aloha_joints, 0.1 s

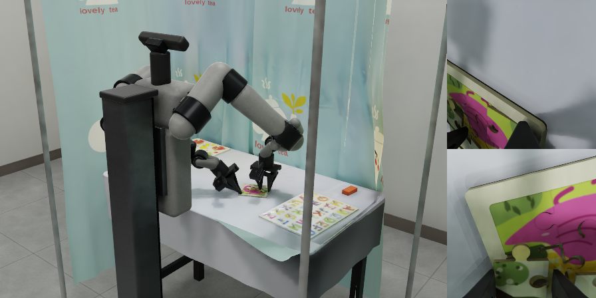R joints -38 33 -51 -89 -64 -62 -63, 408 -90 14, 0 1 -100, -23 97 1, 32. L joints -9 51 -60 -127 -71 5 -36, 326 -35 13, 37 -55 -75, -40 63 -67, 0. Camera -1057 -1129 822, 72 61 -34, 65 -76 0
[-0.153, 0.892, -1.054, -2.214, -1.238, 0.080, -0.635, 0.00, -0.664, 0.584, -0.886, -1.557, -1.118, -1.082, -1.107, 0.35]

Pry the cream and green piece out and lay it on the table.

[-0.143, 0.905, -1.064, -2.196, -1.233, 0.077, -0.650, 0.00, -0.665, 0.582, -0.886, -1.550, -1.118, -1.087, -1.110, 0.26]
